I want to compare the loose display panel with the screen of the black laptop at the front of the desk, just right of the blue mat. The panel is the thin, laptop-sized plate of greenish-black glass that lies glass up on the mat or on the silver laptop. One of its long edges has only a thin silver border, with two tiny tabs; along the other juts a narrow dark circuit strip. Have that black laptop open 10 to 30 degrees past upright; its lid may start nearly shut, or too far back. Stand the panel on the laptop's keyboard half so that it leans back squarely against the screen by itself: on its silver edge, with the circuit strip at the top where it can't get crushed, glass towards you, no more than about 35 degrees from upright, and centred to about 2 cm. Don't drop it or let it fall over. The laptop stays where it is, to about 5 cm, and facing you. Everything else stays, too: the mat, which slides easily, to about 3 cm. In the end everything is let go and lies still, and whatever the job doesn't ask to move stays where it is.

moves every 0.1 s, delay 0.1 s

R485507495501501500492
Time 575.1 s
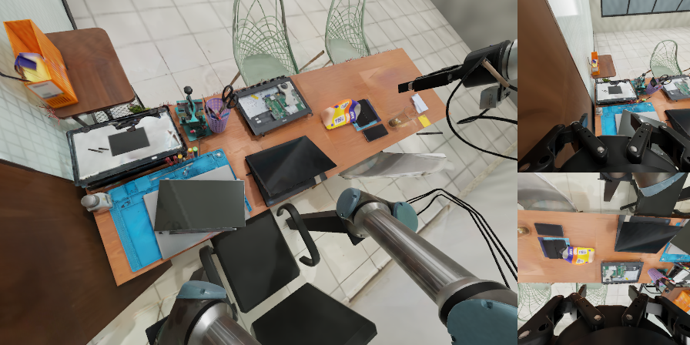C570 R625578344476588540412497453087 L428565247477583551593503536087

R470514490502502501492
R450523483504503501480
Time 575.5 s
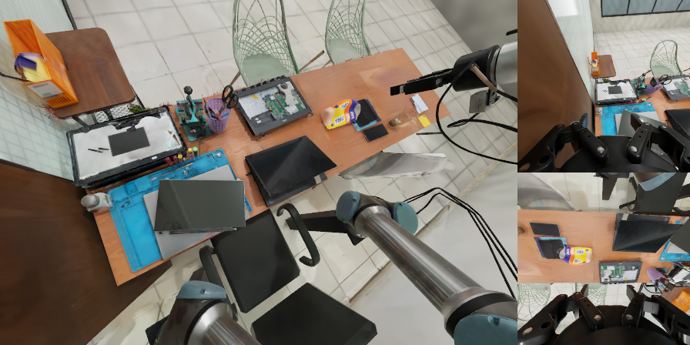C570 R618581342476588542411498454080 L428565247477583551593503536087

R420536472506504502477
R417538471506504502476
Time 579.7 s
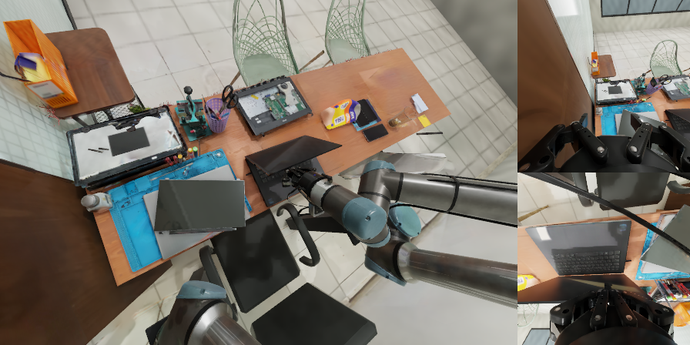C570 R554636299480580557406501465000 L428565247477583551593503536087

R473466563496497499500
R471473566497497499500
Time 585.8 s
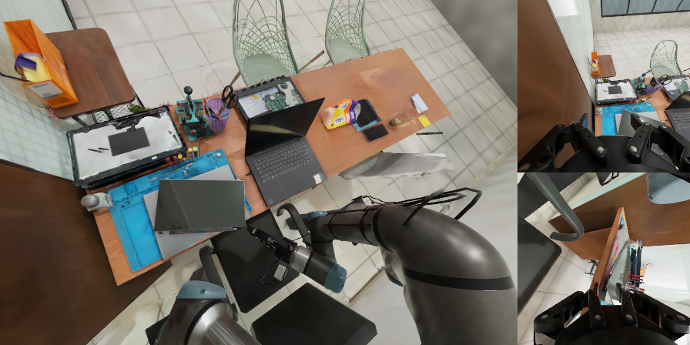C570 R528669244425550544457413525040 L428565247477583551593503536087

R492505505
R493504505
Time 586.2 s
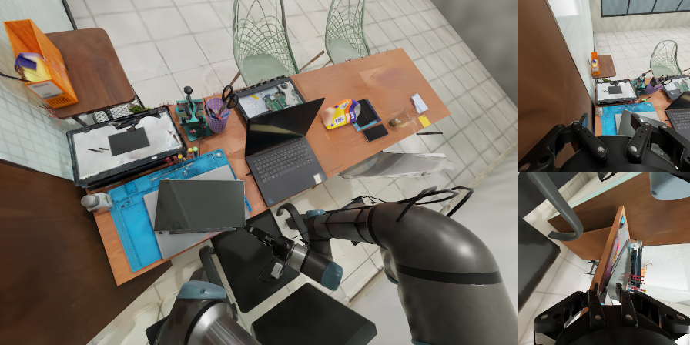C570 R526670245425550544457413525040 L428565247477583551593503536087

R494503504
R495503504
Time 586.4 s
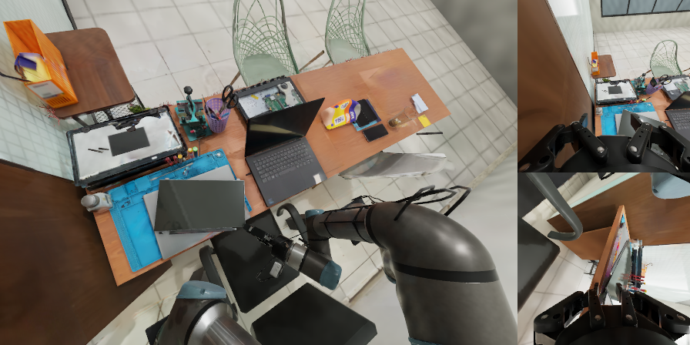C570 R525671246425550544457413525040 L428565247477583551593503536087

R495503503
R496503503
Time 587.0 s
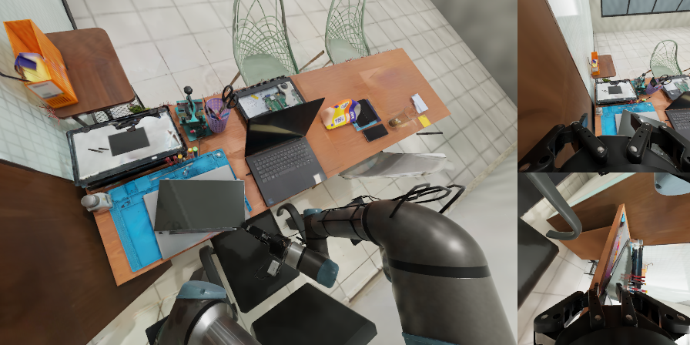C570 R523672247425550544457413525040 L428565247477583551593503536087

R497501502
R497501503
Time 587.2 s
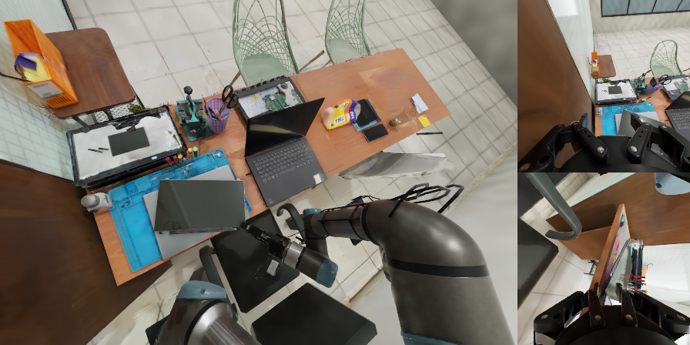C570 R523672247425550544457413525040 L428565247477583551593503536087

R497501503
R496501503
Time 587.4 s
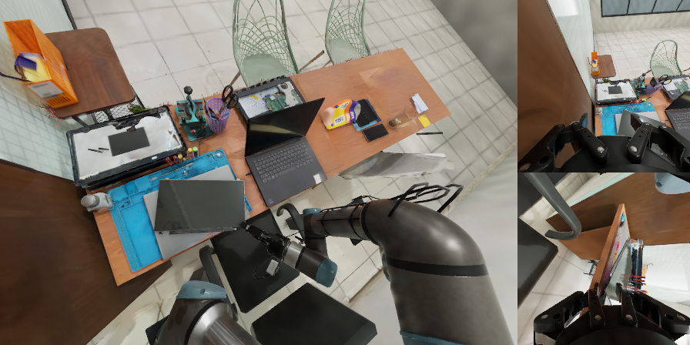C570 R523672247425550544457413525040 L428565247477583551593503536087

R496501502
R497501502
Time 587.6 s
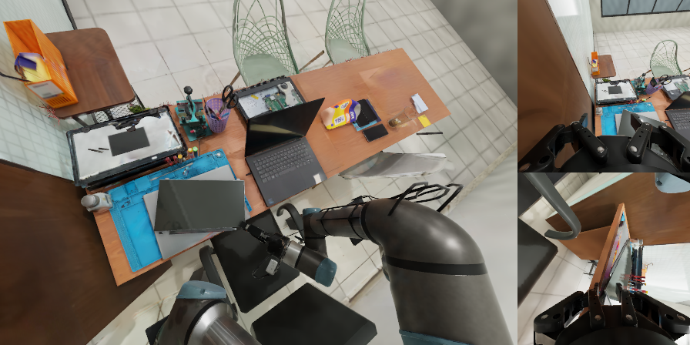C570 R522672248425550544457413525040 L428565247477583551593503536087

R498501501500500499460
R499501501500500499460
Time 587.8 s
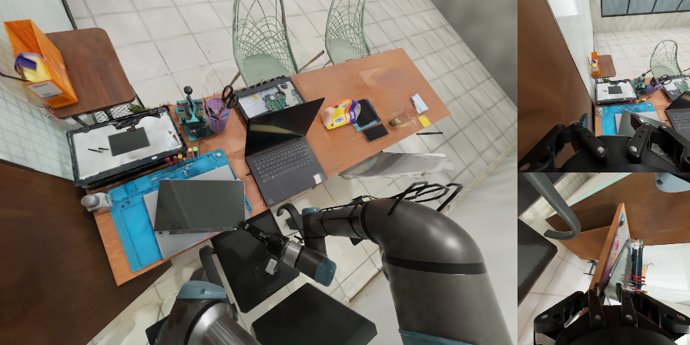C570 R522672248425550544457413525040 L428565247477583551593503536087

R499501501500500499460
hold
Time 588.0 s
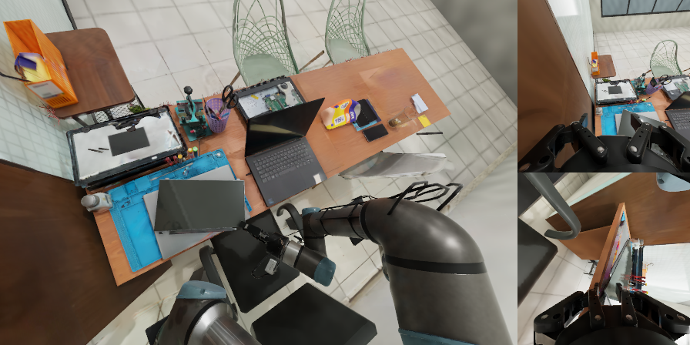C570 R522672248426550544457413525026 L428565247477583551593503536087

R499499501500500500474
R499499500500500500487
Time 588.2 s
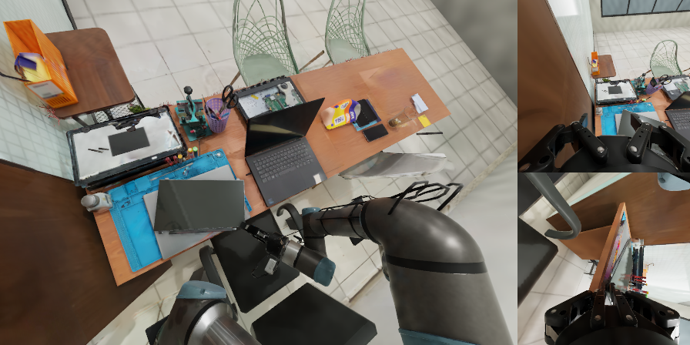C570 R522672248426550544457414525013 L428565247477583551593503536087

R500500500500500500487
R500500500500500500487
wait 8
R502500490500504500490
R503500480500508500490
R504501471500512500490
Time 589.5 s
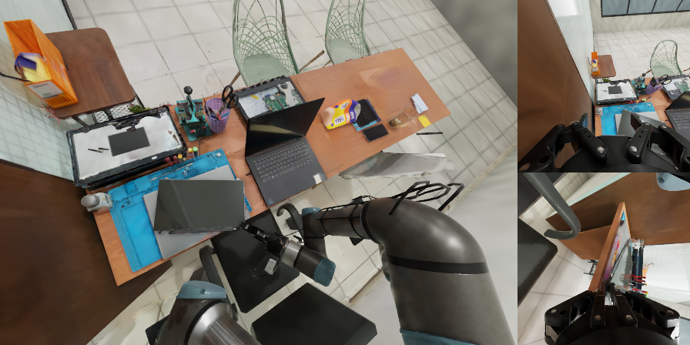C570 R522672247426550545457414526013 L428565247477583551593503536087

R505500465500514500490
R505499462500515500490
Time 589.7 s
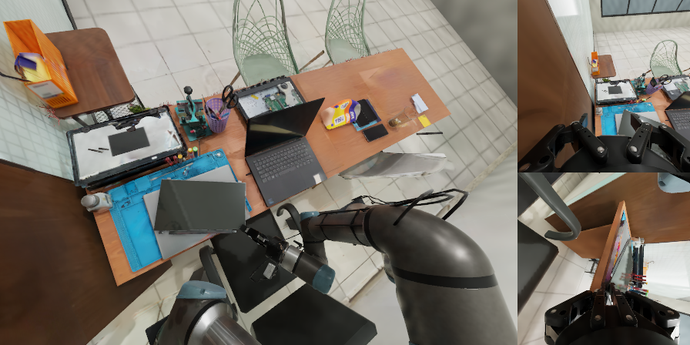C570 R522673244429551549458414528013 L428565247477583551593503536087

R506498460500515500490
R506498459500515501490
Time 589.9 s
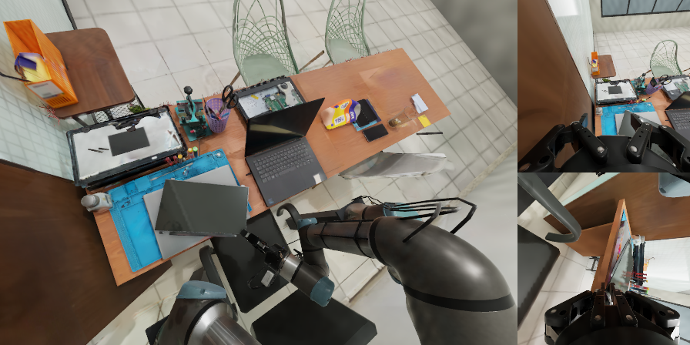C570 R523673239432551554460414531013 L428565247477583551593503536087

R506498458500515501490
R506498458500514501490
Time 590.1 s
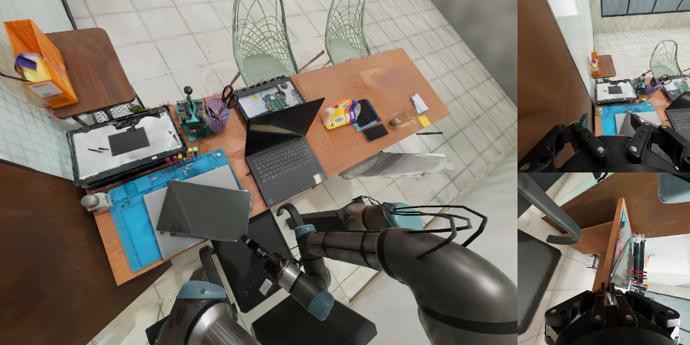C570 R523673236435551557462414533013 L428565247477583551593503536087

R506498458501514500490
R504498468501510500490
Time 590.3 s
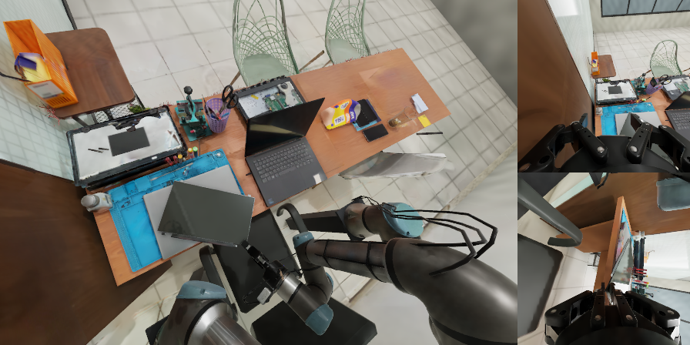C570 R524673229440551561464414536013 L428565247477583551593503536087

R503498478501507500490
R502498487500504500490
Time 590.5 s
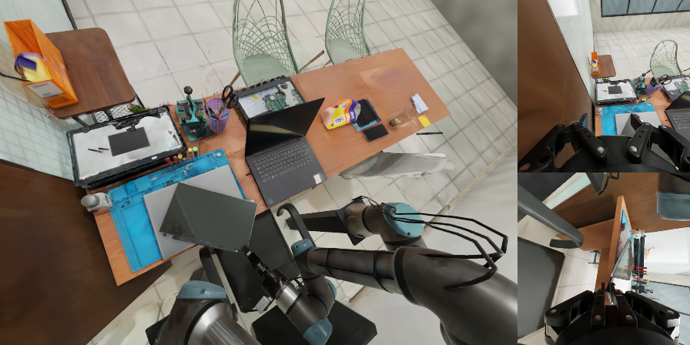C570 R525673226442551564466414537013 L428565247477583551593503536087

R501498494
R500498497
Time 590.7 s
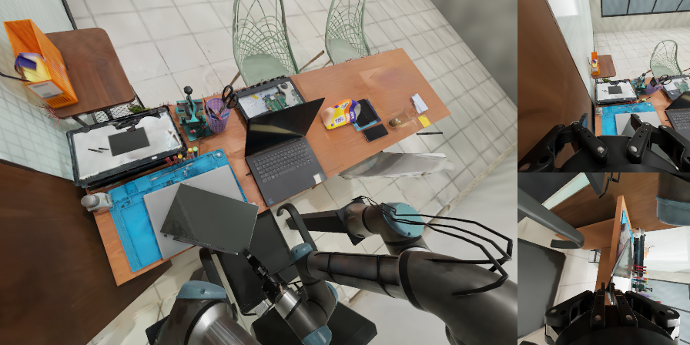C570 R525673224443550565466414537013 L428565247477583551593503536087

R500499498
hold
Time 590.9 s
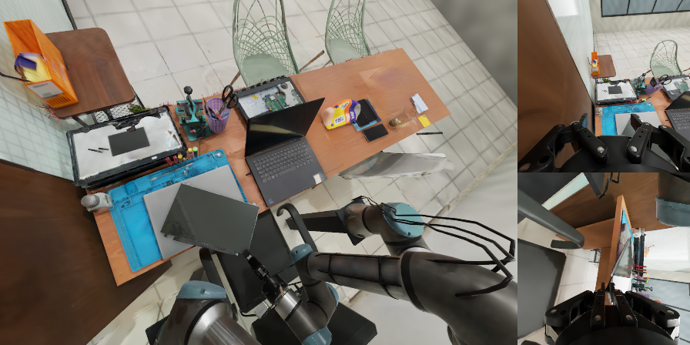C570 R525672224444551565466414538013 L428565247477583551593503536087

hold
hold
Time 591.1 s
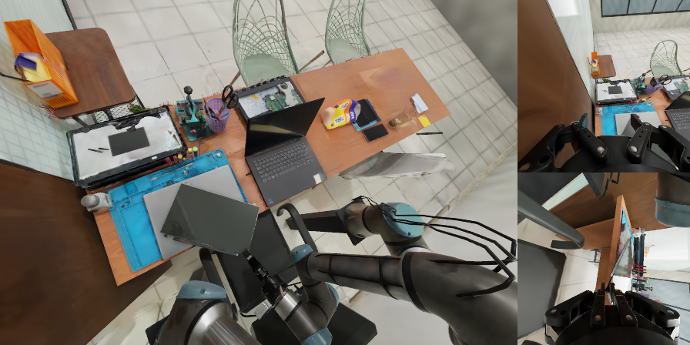C570 R525672224444551565467414538013 L428565247477583551593503536087

hold
hold
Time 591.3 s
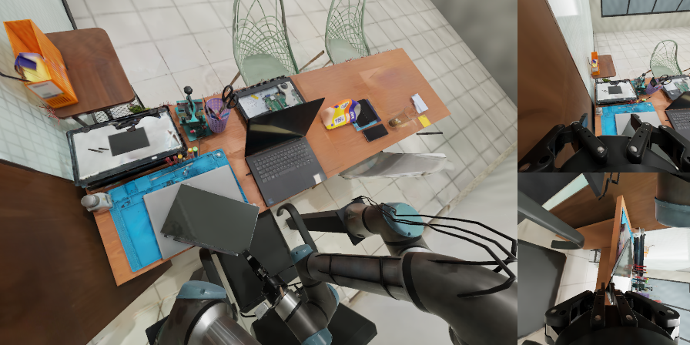C570 R525672224444551565467414538013 L428565247477583551593503536087

R499500501501500500533
R499500501500500500533
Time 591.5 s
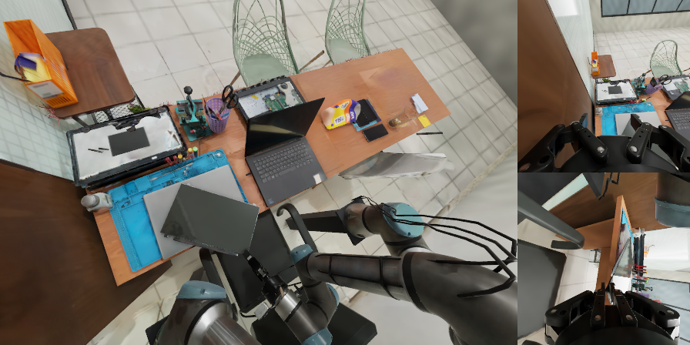C570 R525672224444551565467414538013 L428565247477583551593503536087

R500500501500500500533
R500500501500500500533
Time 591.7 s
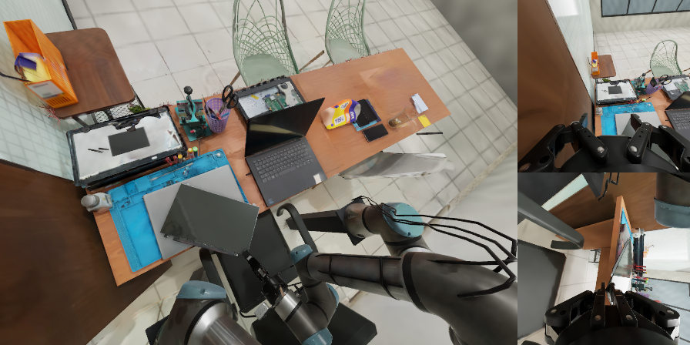C570 R525672224443550565467414538023 L428565247477583551593503536087

R500501501500500500523
R501501500500500500509
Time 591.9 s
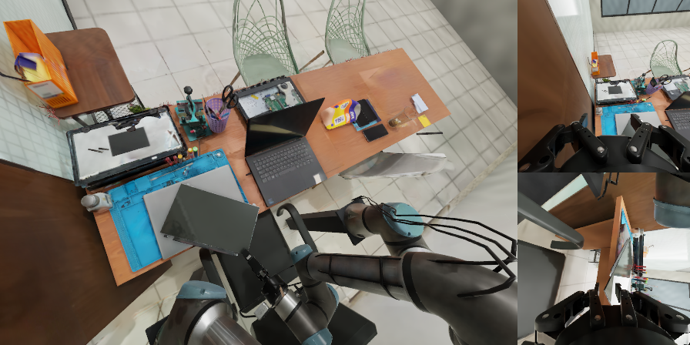C570 R525672224443550565467414538046 L428565247477583551593503536087

hold
hold
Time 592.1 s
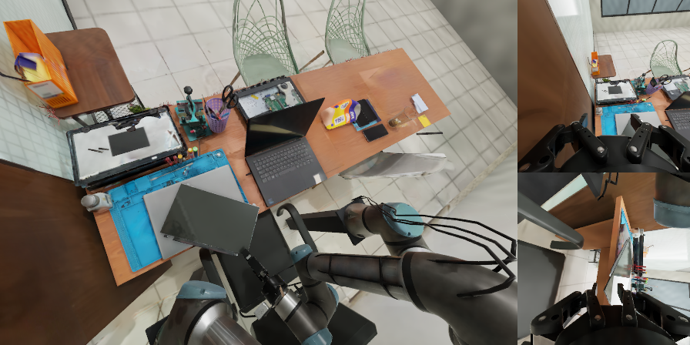C570 R525672224443550565467414538046 L428565247477583551593503536087

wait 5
R501500515500495500500
R503501530500490500500
R505502545500485500500
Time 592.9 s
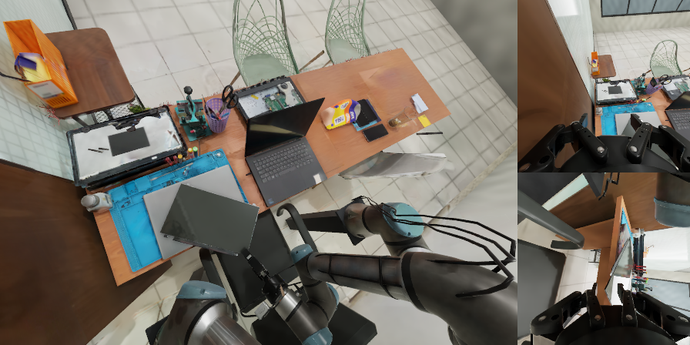C570 R525672225442550564466414537046 L428565247477583551593503536087

R507502555500482500500
R507501558501481501500
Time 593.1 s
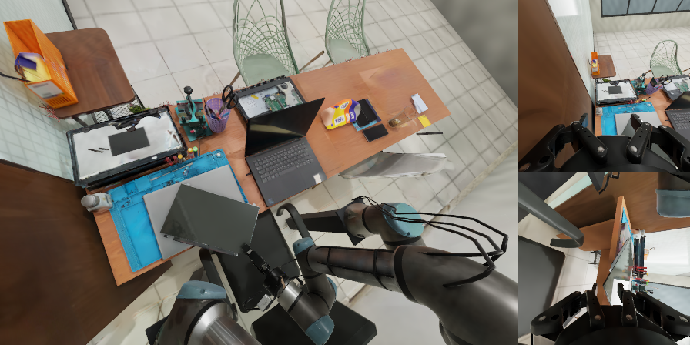C570 R526673230439551561464414536046 L428565247477583551593503536087

R507500559501482501500
R506499551501486501500
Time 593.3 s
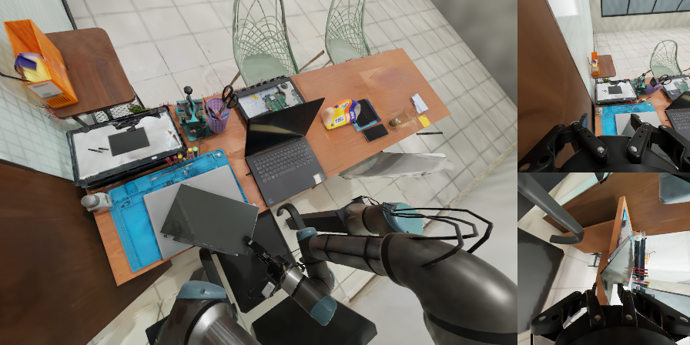C570 R527674238434551555461414533046 L428565247477583551593503536087

R505498544501490501500
R503498530501494501460
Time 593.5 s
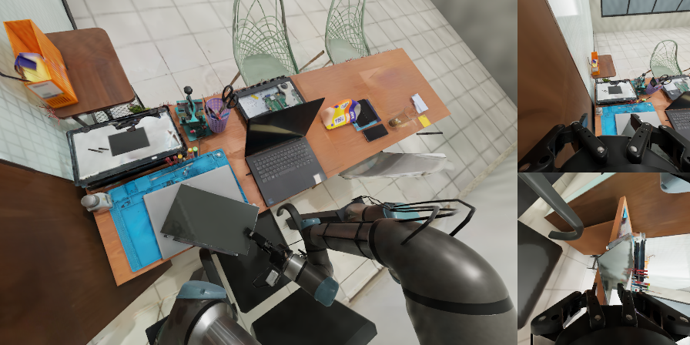C570 R528674244430551551459414530046 L428565247477583551593503536087

R502498519501497500460
R501499511500499500460
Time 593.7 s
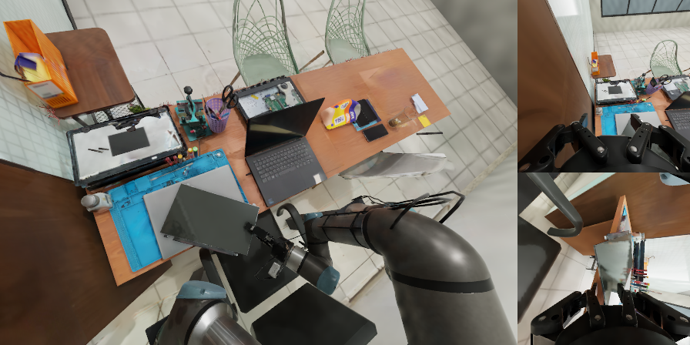C570 R528673247429550550459414529046 L428565247477583551593503536087

R500499506
R500499503500500500468
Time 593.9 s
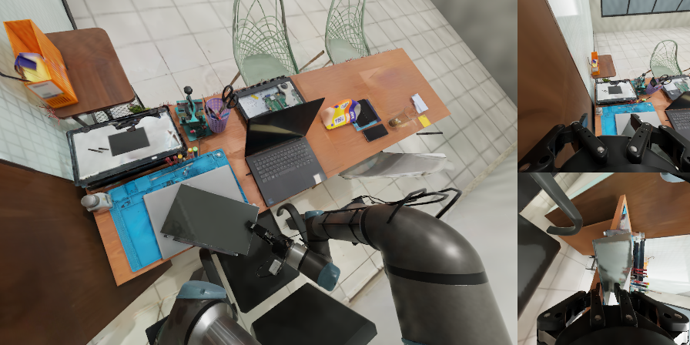C570 R528673249429550550459414529021 L428565247477583551593503536087

R499499502500500500479
R499499501500500500479
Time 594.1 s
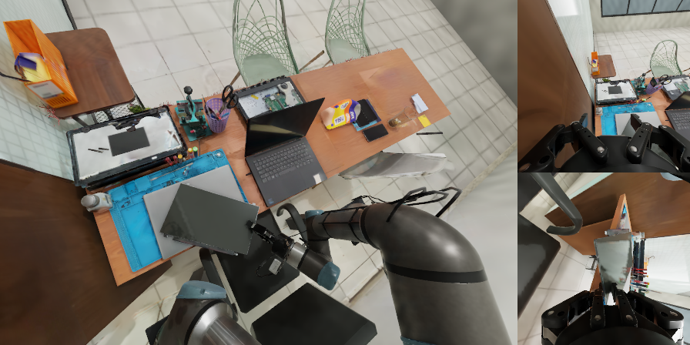C570 R528673249429550549458414529021 L428565247477583551593503536087

R499499500500500500479
R500499500
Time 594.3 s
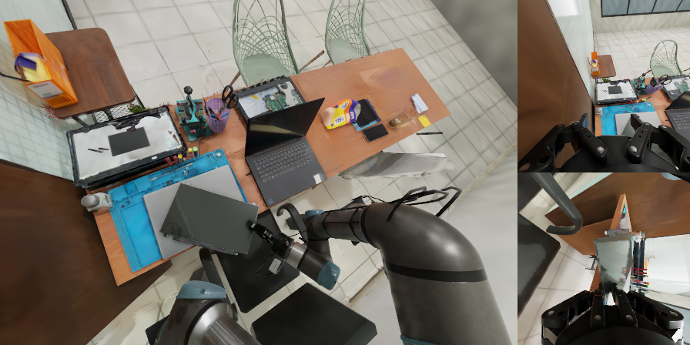C570 R528673249429550550458414529021 L428565247477583551593503536087

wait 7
R499489500
R499477501
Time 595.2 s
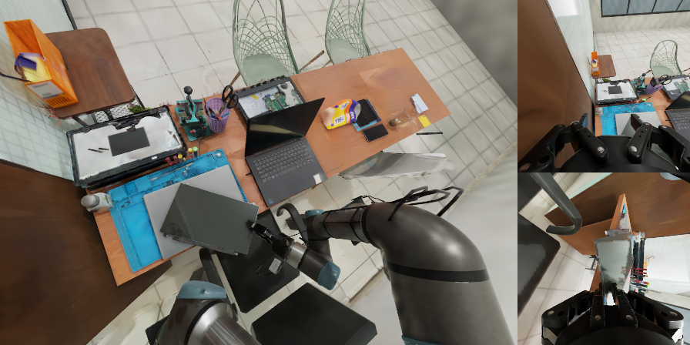C570 R528673249429550550458414529021 L428565247477583551593503536087

R496459502
R494445504
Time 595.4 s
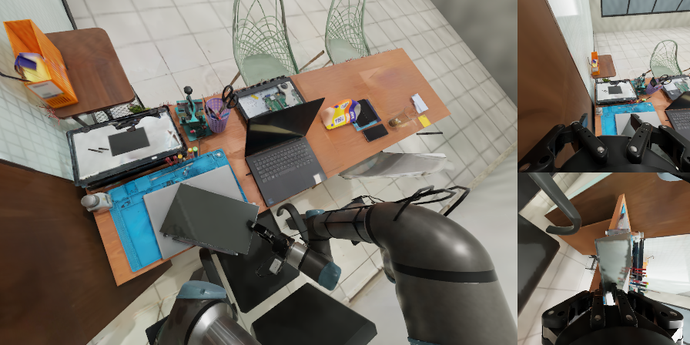C570 R528671249429550550458414529020 L428565247477583551593503536087

R490431507
R486421510500500500482
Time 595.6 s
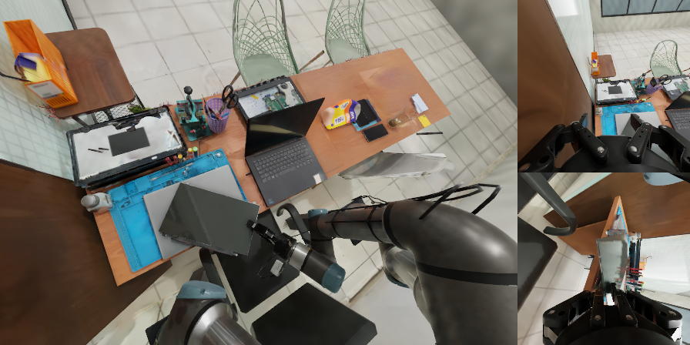C570 R527663250429550549458414529016 L428565247477583551593503536087

R483414513500500500484
R481410515500499500486
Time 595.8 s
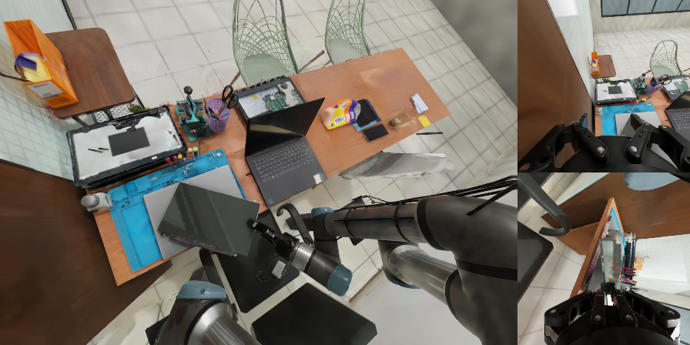C570 R525653251429551549458414529012 L428565247477583551593503536087

R489410520500494498488
R499412525500489496490
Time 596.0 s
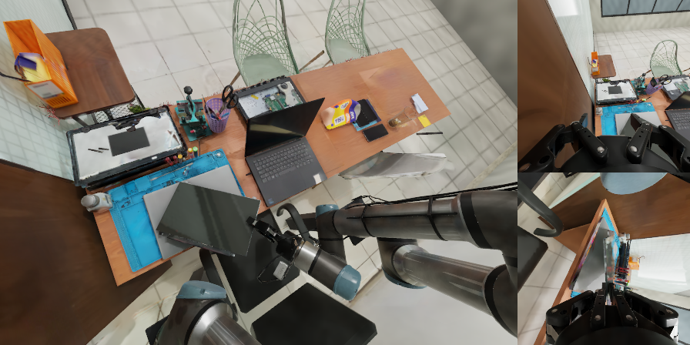C570 R523645252429551549458414529009 L428565247477583551593503536087

R515425530500482493492
R528437533500477490494
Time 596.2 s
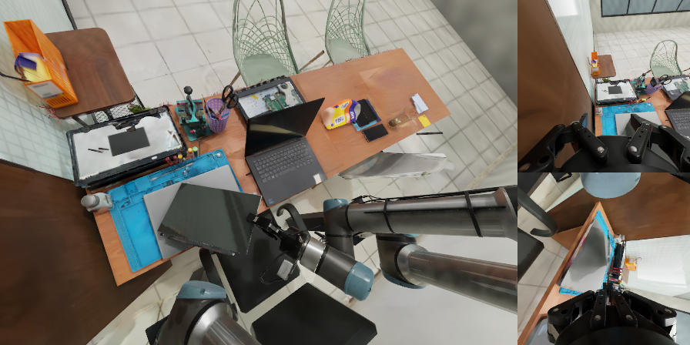C570 R523635255428552546456415527006 L428565247477583551593503536087

R538448534501473489494
R544455534501471488494
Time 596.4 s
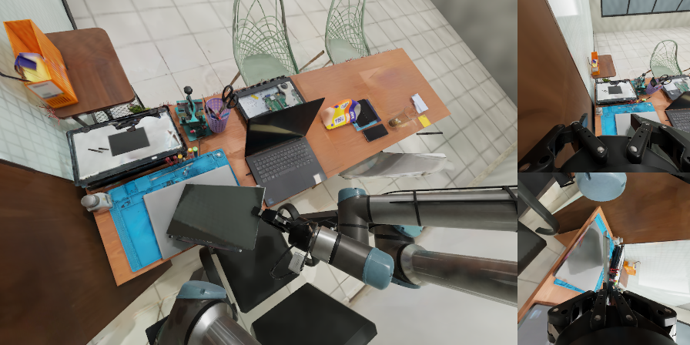C570 R525627259427555540450417523006 L428565247477583551593503536087

R547460533501470488494
R548464533501469488494
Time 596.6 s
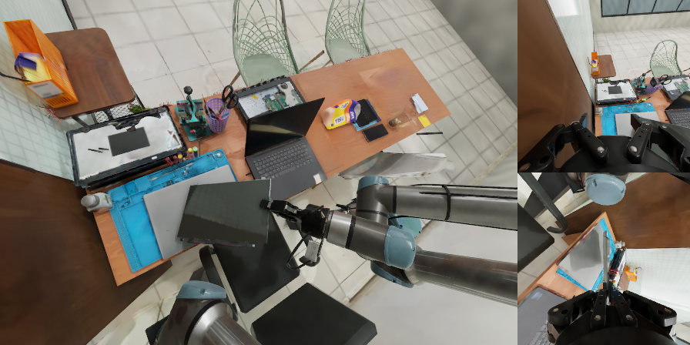C570 R532620265426560529441420514006 L428565247477583551593503536087

R547467533502469489494
R547470533503469489494
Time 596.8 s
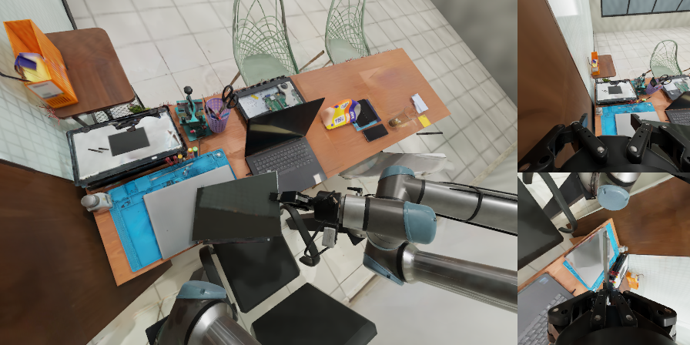C570 R538617269426565519435424506006 L428565247477583551593503536087

R545471533504469490494
R545472533504469491494
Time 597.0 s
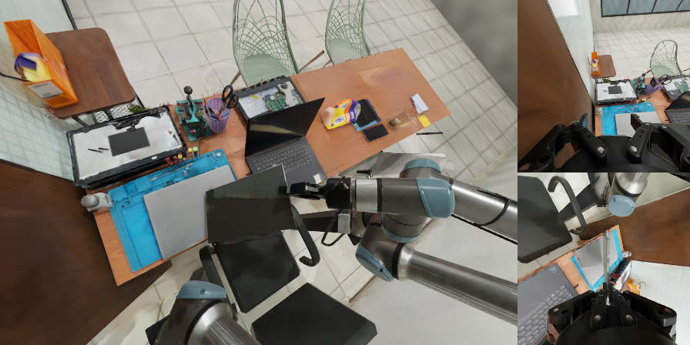C570 R543614273428569510431428496006 L428565247477583551593503536087

R544473534504469491494
R544474534505469491494
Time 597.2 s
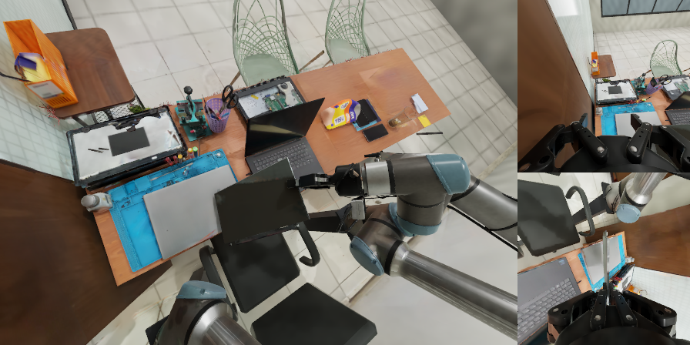C570 R547612276430571504429431489006 L428565247477583551593503536087

R544475535506469492494
R544476535506469492494
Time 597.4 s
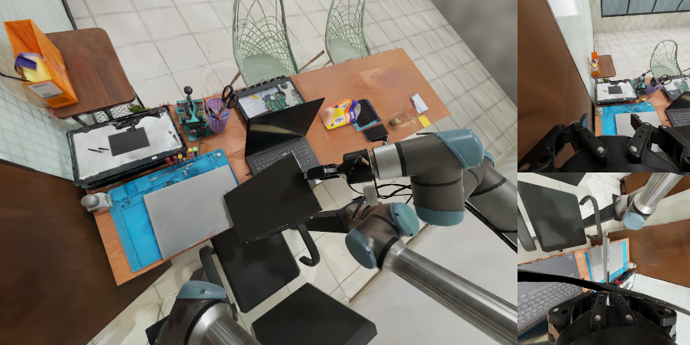C570 R553609280433574497428434478006 L428565247477583551593503536087

R543477535507468493494
R543479536508468493494
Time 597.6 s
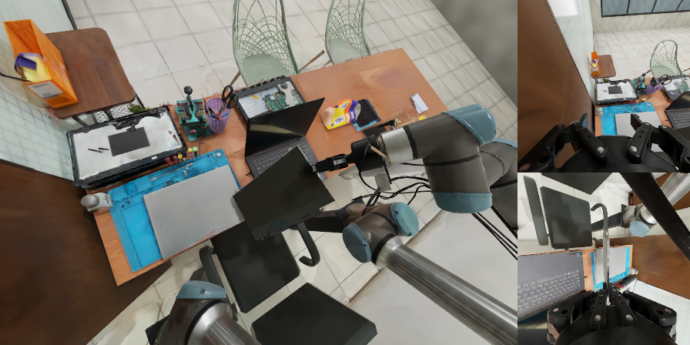C570 R558606285437577490429438467006 L428565247477583551593503536087

R542480537508468493494
R543481537509468493494
